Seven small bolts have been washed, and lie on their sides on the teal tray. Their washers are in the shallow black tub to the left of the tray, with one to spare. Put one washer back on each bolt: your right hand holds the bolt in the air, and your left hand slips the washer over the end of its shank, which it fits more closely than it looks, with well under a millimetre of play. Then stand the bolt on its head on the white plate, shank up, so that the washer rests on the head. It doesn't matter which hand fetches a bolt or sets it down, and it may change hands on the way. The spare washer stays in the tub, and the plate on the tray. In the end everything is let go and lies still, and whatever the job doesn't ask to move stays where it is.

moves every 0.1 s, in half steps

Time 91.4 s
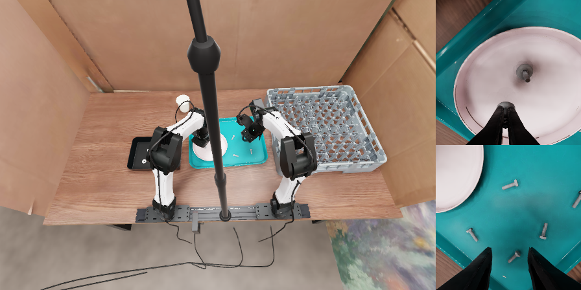C561 R535727385475596515572508569033 L480735381497600503554499584003

R530520509484518484500 L474538493494500509498
R528518505486518486500 L474538493494500509498
R526520507486518486500 L475538495494500509498
R527520504486516486500 L475538495494500509498
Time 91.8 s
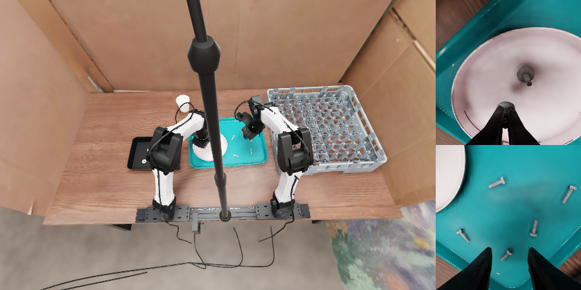C561 R537727388482598512575506566033 L480736381497600504554498584003

R527520504487516485500 L475538495494500509498
R527520504487516485500 L476540492492500510498
R524518500489514488500 L476538492491500508498
R519516497490512492500 L476536492491500508498
